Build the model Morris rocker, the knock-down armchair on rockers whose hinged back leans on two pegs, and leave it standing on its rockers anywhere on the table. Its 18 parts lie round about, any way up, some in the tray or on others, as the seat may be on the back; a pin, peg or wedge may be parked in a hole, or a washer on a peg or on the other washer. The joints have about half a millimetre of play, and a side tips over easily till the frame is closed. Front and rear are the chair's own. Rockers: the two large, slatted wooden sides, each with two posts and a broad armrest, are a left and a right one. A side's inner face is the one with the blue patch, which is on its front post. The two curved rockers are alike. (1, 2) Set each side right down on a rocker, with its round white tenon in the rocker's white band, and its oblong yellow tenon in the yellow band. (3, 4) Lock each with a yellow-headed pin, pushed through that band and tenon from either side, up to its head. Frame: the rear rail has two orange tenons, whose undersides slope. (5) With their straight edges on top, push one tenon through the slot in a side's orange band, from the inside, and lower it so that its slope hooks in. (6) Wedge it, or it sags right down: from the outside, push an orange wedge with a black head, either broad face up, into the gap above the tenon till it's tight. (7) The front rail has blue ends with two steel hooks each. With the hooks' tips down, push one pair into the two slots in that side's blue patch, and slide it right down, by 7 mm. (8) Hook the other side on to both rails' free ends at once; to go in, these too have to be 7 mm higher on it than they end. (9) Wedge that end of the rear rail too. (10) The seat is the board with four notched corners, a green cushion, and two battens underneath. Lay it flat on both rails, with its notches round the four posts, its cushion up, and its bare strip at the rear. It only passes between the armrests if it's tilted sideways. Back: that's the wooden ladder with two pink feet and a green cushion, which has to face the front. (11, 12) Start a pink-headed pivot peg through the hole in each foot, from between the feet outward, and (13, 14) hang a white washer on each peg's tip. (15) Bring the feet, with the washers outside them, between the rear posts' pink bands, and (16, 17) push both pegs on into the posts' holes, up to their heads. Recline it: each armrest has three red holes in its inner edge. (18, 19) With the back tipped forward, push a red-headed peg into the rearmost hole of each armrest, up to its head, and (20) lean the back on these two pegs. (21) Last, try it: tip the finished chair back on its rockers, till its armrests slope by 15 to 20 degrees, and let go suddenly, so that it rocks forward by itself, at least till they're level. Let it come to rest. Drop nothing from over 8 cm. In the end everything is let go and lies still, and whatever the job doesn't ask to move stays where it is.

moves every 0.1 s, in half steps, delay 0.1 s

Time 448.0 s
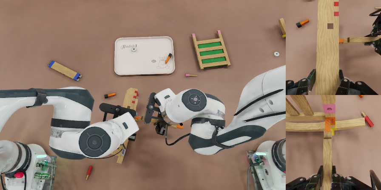C570 R510741306474596506523501597017e602596283 L475716291506596526597500476044e371589263

R500500512
R500502512
R500502512
R500504512
R498506512
R498506510
R496506508
R496504506
R496502506
R496500504
R494500506
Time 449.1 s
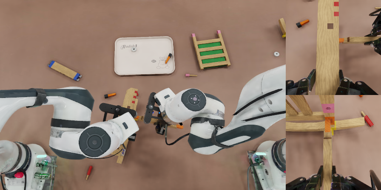C570 R510741306475597506523500597017e602596283 L475716291506596526597501476044e371589263

R494498506
R494498508
R492498510
R492500510
R492500510
R492500510
R492500510
R492500510
R492500510
R492500510
R492500508
R494500506 L502500496
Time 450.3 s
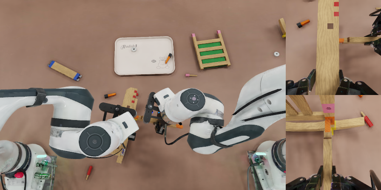C570 R510742306475597506523500597017e602597283 L474716291505596526597501476044e370589263

R496498504 L504500496
R496498504 L504500494
R496498504 L504500494
R496498504 L504500494
R496498504 L504500494
R496498504 L504500494
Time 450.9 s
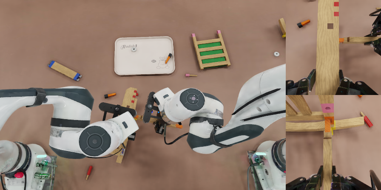C570 R509742307475597506524500597017e601597283 L474716291505596526597501476044e370589263

R496498504 L504500494
R496498504 L504500494
R496498504 L504500494
R496498504 L504500494
R500498502 L504500496
R502500500 L504500496
R506500500 L504500496
R510500498 L504500496
R512500498 L504500496
R514500500 L504500496
R516500500500500504490 L504500496
R516500500 L504500496
R516500500 L504500496
R516500502 L504498496
R516500502 L504498498
R516498500 L504498498
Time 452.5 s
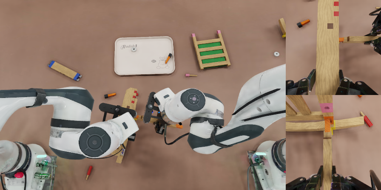C570 R510742307473596506524500597017e601597283 L475716290506596526597500475044e370589263

R516500496
R514498498 L498500506
R514498498 L498500506
R512498498 L498500506
R512498498 L498500506
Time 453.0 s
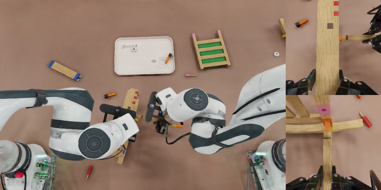C570 R510742307472596506524501597017e602597283 L475716290507596526597500475044e370589262

R512498498 L498500506
R512498498 L498500506
R510498498 L496500506
R508498498 L496502506
R504496498 L496502506
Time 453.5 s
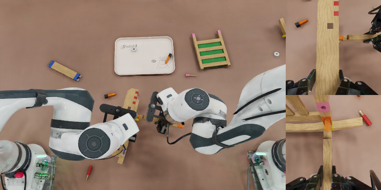C570 R512742307473596506524501597017e602596283 L475716290507596526597500475044e370589262

R500496498 L496502506
R496496496 L496502506
R494496494 L496500506
R494498494 L496500506
R494498494 L496500506
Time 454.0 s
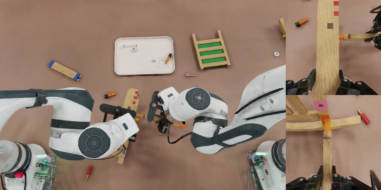C570 R512742307473596506524501597017e603596283 L475716290507597525597500475044e370589262

R494500494 L496500504
R494500494 L496500502
R494500496 L498500502
R496500498
hold
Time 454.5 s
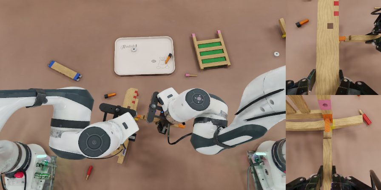C570 R512742306473596506523501597017e603596283 L475716290506597525597500476044e370589263

hold
R496500502
R496500502
R496500502
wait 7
R500500502
R498500502502500498490
hold
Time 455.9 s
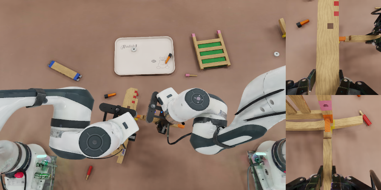C570 R512741307473596506524500597017e603596282 L475716291506597525597500476044e370589263

R496500502
R494500500
R494502502
R496504502
R496504500
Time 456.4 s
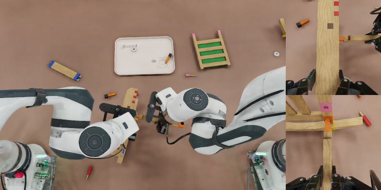C570 R511741307474596506523500597017e602596282 L475716291506597525597500476044e370589263

R496504500
R496504498
R496502500
R496502502
R496502502
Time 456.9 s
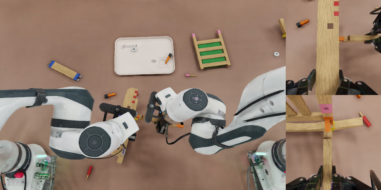C570 R510741307474596506523500597017e602596282 L475716291506597525597500476044e370589263

R498502504
R496502504
R496504504
R496506504
R496506504
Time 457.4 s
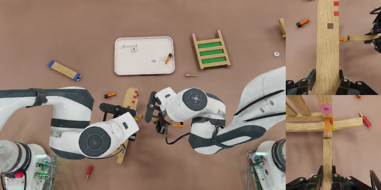C570 R510741307474596507523500597017e602596282 L475716291506597525597500476044e370589263

R494508502
R494506502
R492506500
R492504500
R490504500
R490504502
R490504502
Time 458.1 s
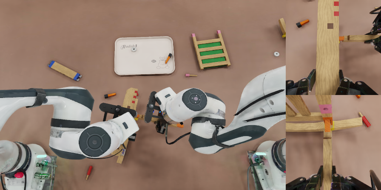C570 R510741307474596507524499597017e602596282 L475716291506597525597501476044e370589263

R488504502
R488504504
R488506504
R488506502
R488504502
R490504502
R490504502
R490504502
R490504502
R492502502
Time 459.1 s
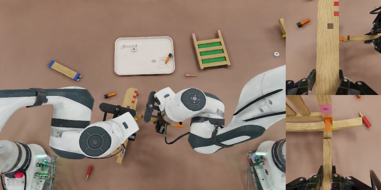C570 R510741307475596507523499597017e602596282 L474716291505597525597501476044e371589263

R492502502
R492500502
R492500502
R492500502
R492500502
R492500502
R492500502
R492500502
R496500500
R500500500
R504500498
R510500498500500500490
R510500498
R508500498
R508500498
R508500498
R508500498
R508500498
R508500498
R508500498
R508500498
R508498498
R506498498
R506498498 L488504502
R508498498 L478510506500496506490
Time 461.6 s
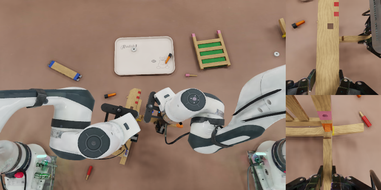C570 R510741307475596507523499597017e602596282 L478715290510596525597497474044e371589262

R508500500 L476510508500496506490
R508500498 L476510508500496506490
R508500498 L478510506500496506490
R508498498 L482508506
R508498500 L488506504
